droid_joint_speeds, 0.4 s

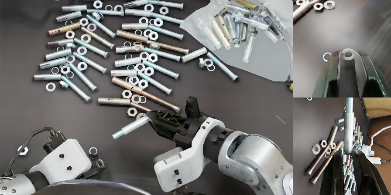R joints -24 -30 17 -6 -40 -29 42, 270 -13 90, 38 79 -48, 49 27 83, 10. L joints -4 58 -30 -32 -34 26 -8, 202 73 27, 47 -63 -62, -80 -61 2, 16. Camera 85 -19 759, 31 3 -95, 9 -100 0

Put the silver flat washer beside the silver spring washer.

[0.00, 0.00, 0.00, 0.00, 0.00, 0.00, 0.00, 1.00, -0.05, -0.02, -0.03, 0.01, 0.00, 0.07, 0.01, 0.87]
